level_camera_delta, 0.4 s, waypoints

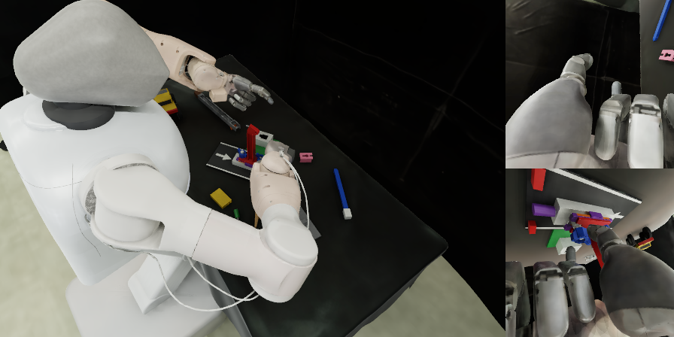R 31 867 703, -23 90 36, -65 13 -75, 35, tips -48 -75 200, -44 -117 198, -22 -78 97, -3 -80 91, 16 -85 80. L 41 724 836, 82 11 -56, 20 86 47, 52, tips -49 67 198, -48 130 199, -25 78 97, -3 80 93, 15 86 83. Camera 950, -1 79 61, 100 1 0

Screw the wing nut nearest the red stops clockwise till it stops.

R498500486507491479503t500499500i500501500 L500500500500500500501t500501500i500500500
